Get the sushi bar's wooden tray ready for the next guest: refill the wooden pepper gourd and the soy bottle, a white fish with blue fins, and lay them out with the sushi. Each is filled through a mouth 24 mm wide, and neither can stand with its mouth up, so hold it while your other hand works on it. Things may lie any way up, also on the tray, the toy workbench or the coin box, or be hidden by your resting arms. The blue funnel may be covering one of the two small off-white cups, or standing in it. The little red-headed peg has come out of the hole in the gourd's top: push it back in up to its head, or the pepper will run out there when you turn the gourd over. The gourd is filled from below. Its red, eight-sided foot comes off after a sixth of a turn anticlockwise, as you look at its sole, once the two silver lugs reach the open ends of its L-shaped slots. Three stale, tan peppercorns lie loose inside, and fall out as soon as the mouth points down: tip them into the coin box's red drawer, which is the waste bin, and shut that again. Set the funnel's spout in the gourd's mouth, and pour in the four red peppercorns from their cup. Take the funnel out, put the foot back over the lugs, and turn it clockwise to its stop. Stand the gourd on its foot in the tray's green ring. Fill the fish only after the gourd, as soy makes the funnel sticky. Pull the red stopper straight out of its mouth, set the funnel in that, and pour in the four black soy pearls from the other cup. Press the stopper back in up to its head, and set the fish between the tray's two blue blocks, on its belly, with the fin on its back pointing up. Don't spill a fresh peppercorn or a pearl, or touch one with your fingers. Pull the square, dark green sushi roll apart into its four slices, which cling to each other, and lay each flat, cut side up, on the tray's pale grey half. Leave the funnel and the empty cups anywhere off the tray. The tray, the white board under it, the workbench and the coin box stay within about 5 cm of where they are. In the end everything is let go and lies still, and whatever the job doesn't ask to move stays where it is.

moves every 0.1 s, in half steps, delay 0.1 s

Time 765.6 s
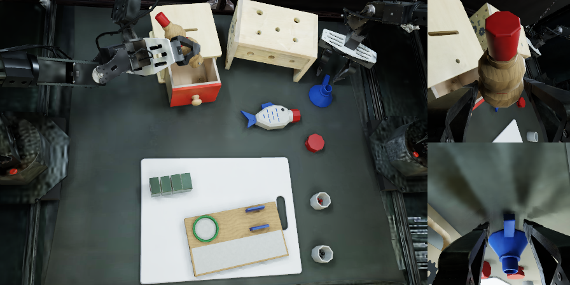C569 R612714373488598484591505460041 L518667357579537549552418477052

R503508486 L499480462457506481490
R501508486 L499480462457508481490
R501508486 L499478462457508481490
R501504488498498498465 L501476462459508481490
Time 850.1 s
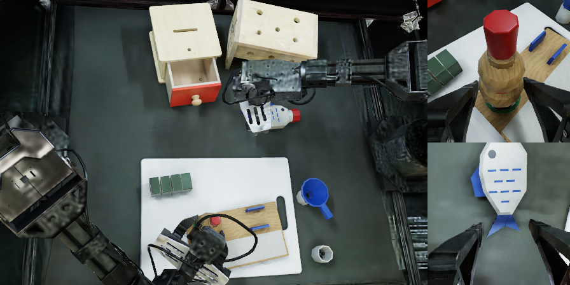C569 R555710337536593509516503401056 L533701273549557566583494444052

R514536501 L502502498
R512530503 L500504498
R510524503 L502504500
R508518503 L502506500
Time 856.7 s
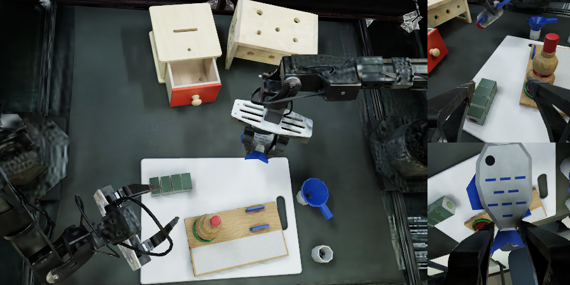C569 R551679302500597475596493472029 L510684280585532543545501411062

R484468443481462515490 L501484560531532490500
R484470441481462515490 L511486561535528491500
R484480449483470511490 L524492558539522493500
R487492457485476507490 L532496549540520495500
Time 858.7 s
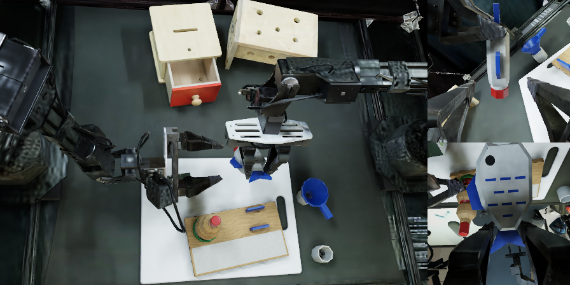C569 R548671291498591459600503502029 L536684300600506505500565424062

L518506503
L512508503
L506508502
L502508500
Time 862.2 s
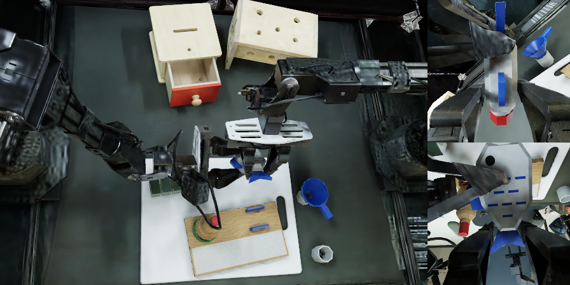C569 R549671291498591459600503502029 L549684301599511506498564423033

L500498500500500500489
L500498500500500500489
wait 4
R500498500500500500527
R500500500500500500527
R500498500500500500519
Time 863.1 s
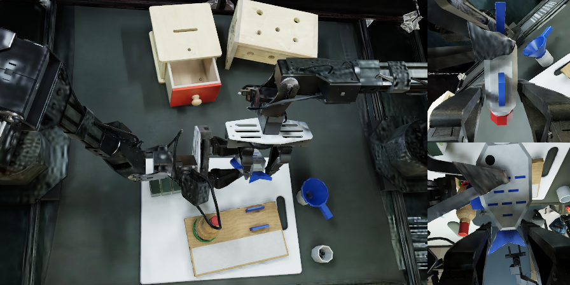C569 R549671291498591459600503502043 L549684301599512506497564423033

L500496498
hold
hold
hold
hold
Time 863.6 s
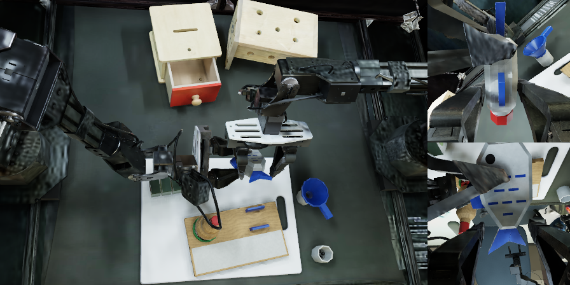C569 R549671291498591459600503502054 L549684301599512507497564423033

hold
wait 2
R499480512
R500456524
R499440534
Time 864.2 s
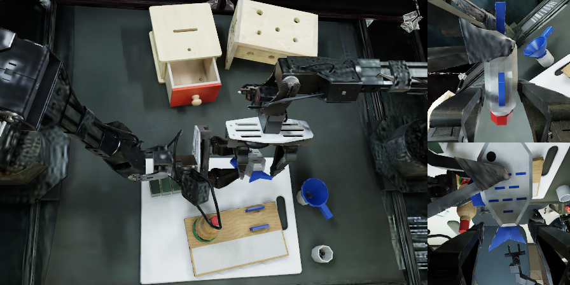C569 R549669291498591459600503503054 L549684302599512507498564423033

R499436540
R500460548500504504500 L500500500508502501490
R504486552500506506500 L500502500516502501490
R505500569497508510500 L498502502524504502490
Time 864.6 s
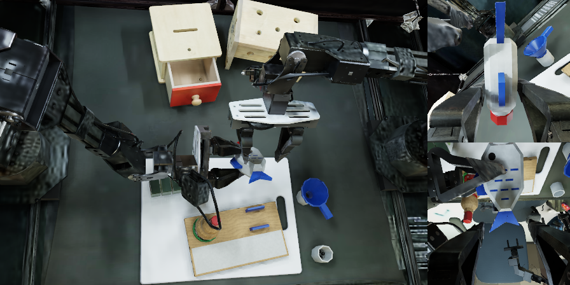C569 R548661297498591459600503503054 L549684301599512506497566425033

R508508577495510512500 L500504506530504502490
R508510575495510512500 L498508506528504504490
R510510573495510510500 L498512506528504506490
R511510567497508510500 L496514504526504506490
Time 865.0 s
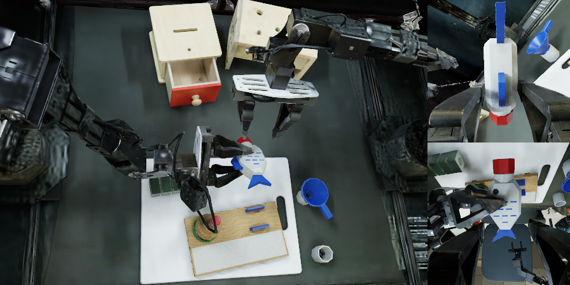C569 R549664310491590457600509498054 L550683302599510505495578438033

R510510559497508510500 L496514504524504506490
R508504547497506508500 L496516506518502505490
R508510533498506506500 L494518506522504506490
R506516523498506506500 L496518506525504508490
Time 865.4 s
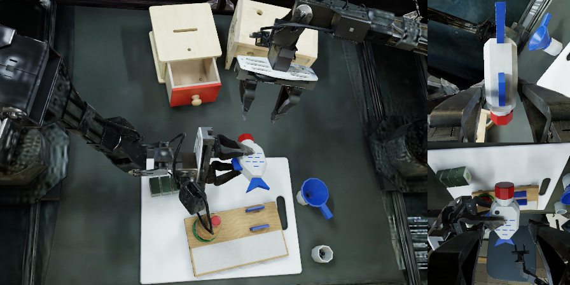C569 R549666319485589456599513494054 L550683303599510504493586450033

R505518518498504506500 L494518504525504508490
R505510514 L494518504515502507490
R504506504 L494516506518502505490
R504508498 L496516506524502506490
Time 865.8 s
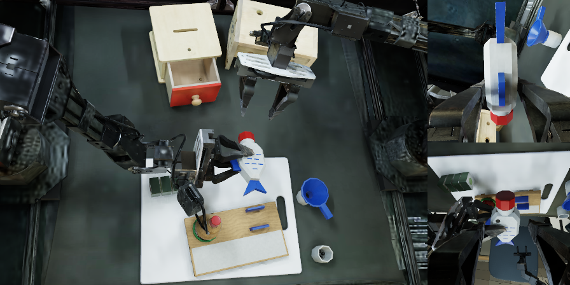C569 R549669321482588455598516492054 L550684303599512503490592462033

R504512494 L495516508528502506490
R504506494 L494520506531504508490
R504502496 L494522506537506509490
R506502496 L494520506541506509490
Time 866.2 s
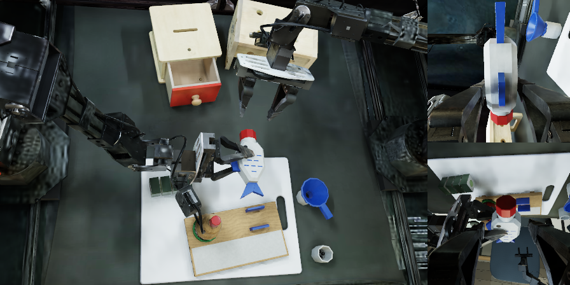C569 R549670322482588455598516491054 L549685304599512503488598481033

R506500496 L493520508541506509490
R506500496 L493516508539506509490
R504500496 L494516506539506509490
R502496496 L494510506534504507490
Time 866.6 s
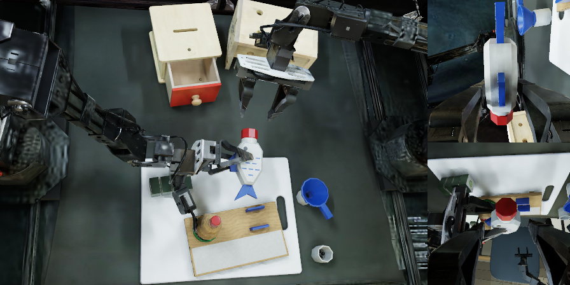C569 R549671321482588455598516491054 L549687306599515501484598508033

L494510506526504506490
L494508506514502503490
L493506508
L496504506
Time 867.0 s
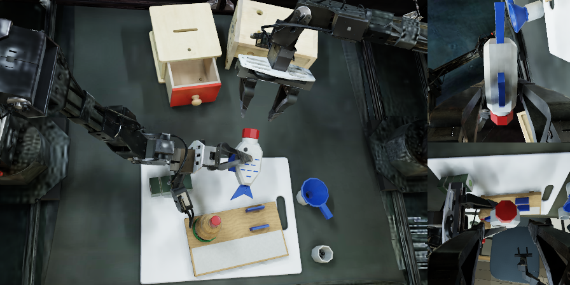C569 R550671321482587455598516491054 L549687307599517501483596523033

L496504504
L496504504
L496504504
L496504504
L496504502
hold
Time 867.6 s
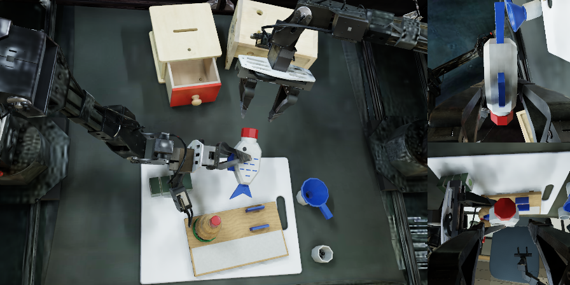C569 R550670321482587455598516491054 L548688307598517501483596523033

hold
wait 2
R497522488500500498500
R492542477500502496500
R492550471
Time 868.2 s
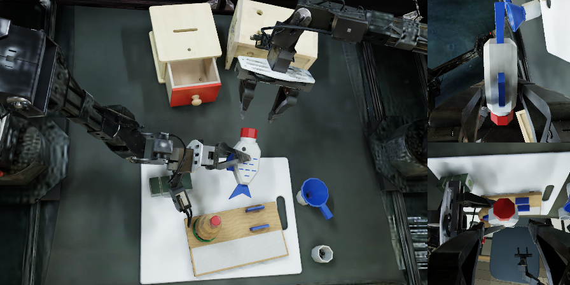C569 R549672320481588455598517491054 L548688307598518501482596523033

R492550475
R493544485
R495538490
R496532494
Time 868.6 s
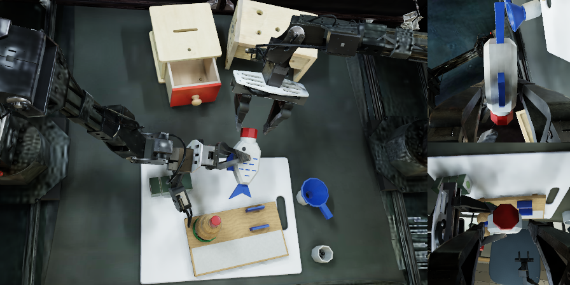C569 R548677316481588456598517492054 L548688307598518501483596523033

R498522496
R500518500
R498516500
R498516500
R498516500
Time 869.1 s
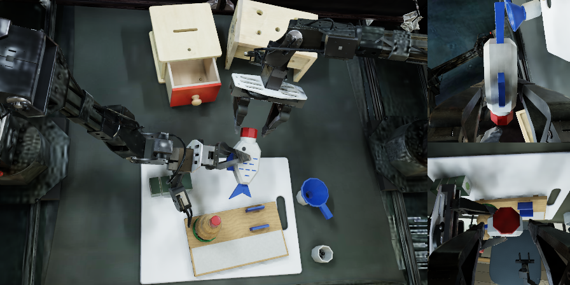C569 R548678315482588456598516491054 L548688307598518502483596523033

R498512498498500496467
R500508500498500498467
R498500500500500500479
R498498502500500500490
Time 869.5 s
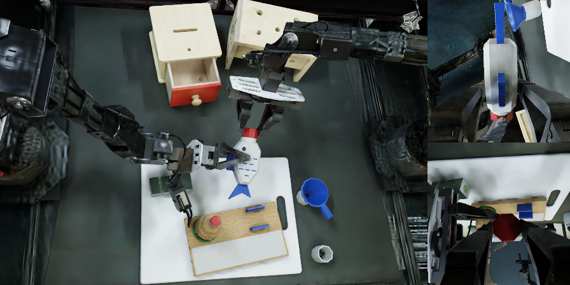C569 R548680315483588455599515491032 L548688307598518501483596523033

R500498502500500500490
R500500502500500500490
R499498508
R499496512
R500494524
R502492532
R501490540
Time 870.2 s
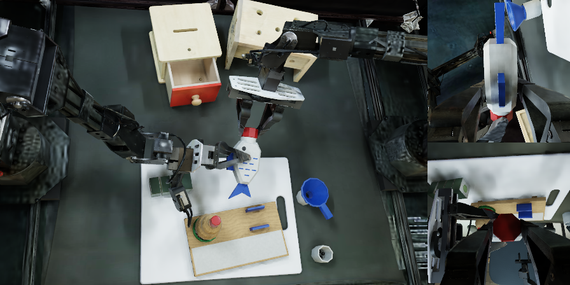C569 R548680316484588455599514492032 L548687308598517502483596523033

R505490544 L500504496
R504490546 L501504492
R503490544 L501502492
R503492538 L500504494
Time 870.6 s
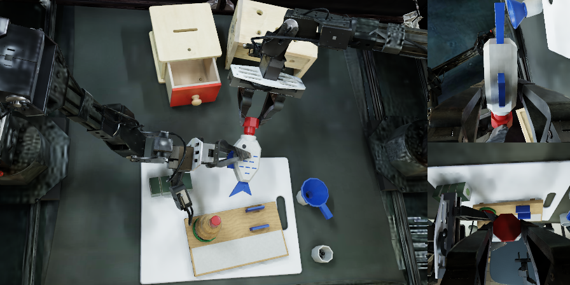C569 R548678321484588455599514491032 L548687308599517502483596523033

R502492530
R506500527510502499490
R510508527518504497490
R518516533530506496490 L502504502
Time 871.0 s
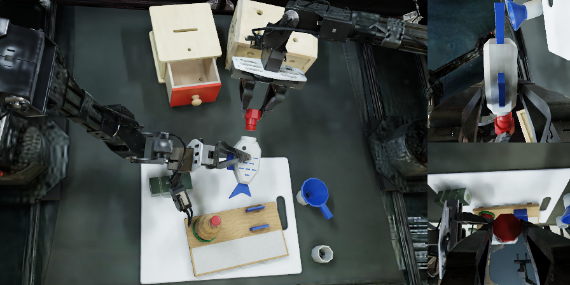C569 R549679326485589457599513491032 L548687307599517502483596523033

R525520538538508495490 L500504500
R527520536545506493490
R529520536545506493490
R531520538545506493490
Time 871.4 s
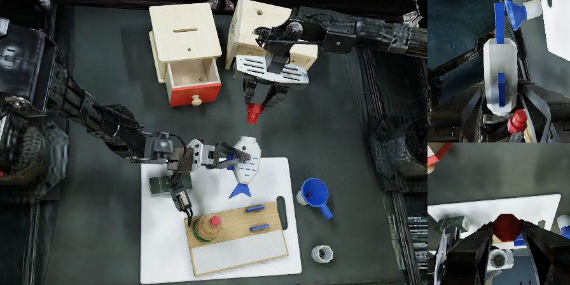C569 R553684332488597479599510488032 L548687307598517502483596523033

R531520540547506494490
R533520541547506492490
R531520540547506492490
R531518540547504494490
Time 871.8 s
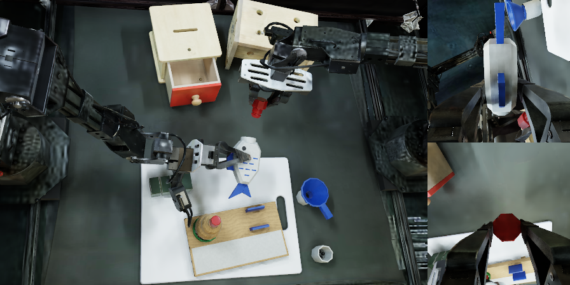C569 R557690338494600506599507485032 L548687307598517502483596523033

R531518542547504494490
R531518544547504492490
R533520545547504492490
R533522543547504490490
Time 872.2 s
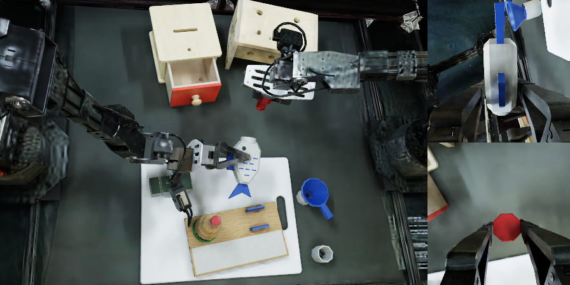C569 R562695345500595533598506482032 L548687307598517502483596523033

R533526543547504490490
R533528545545504487490
R535530545545504485490
R533532541543504485490
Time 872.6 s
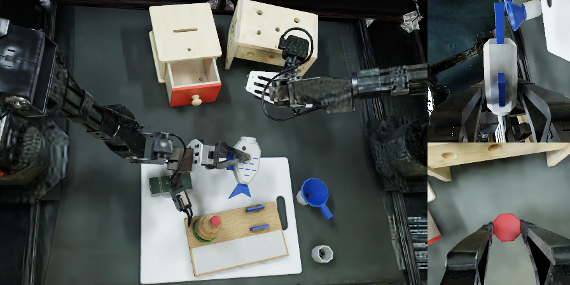C569 R566700351506583556598507479032 L548687307598517502483596523033

R527532534537502487490
R520524526527500490490
R515522517517500493490
R511522509510498495490
